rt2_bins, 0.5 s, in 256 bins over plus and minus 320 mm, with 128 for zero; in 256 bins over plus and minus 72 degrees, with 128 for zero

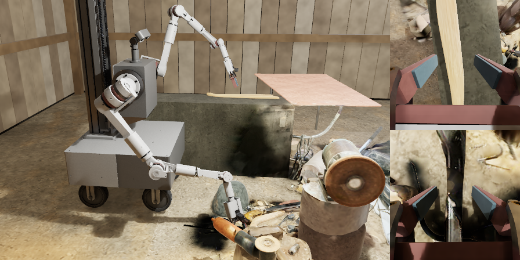R 601 -374 11, 29 -33 -90, -74 -67 0, 65. L 557 499 588, 37 -16 -91, -13 -99 11, 68. Camera 525 -1838 1114, -10 93 -34, 99 11 0

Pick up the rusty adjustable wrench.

0 130 128 130 128 128 128 255 128 128 128 128 128 128 29
